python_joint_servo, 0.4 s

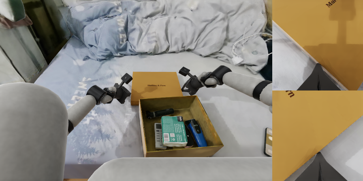R joints -40 38 -47 -70 26 27 -35, 608 -214 46, 36 40 -84, 76 -65 2, 0. L joints -12 36 -28 -100 16 30 -25, 577 95 45, 52 -56 -64, -75 -66 -3, 0. Torso joints 405. Base. Camera 65 59 602, 70 0 -72, 0 -100 0
right.servo_j([-0.698, 0.666, -0.814, -1.219, 0.459, 0.477, -0.606])
right.gripper.move(0.000)
left.servo_j([-0.207, 0.625, -0.481, -1.751, 0.282, 0.522, -0.444])
left.gripper.move(0.000)
torso.move(0.405)
base.move(0.000, 0.000, 0.000)

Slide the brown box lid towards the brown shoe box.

right.servo_j([-0.691, 0.683, -0.812, -1.212, 0.462, 0.437, -0.634])
left.servo_j([-0.193, 0.667, -0.471, -1.758, 0.303, 0.492, -0.461])
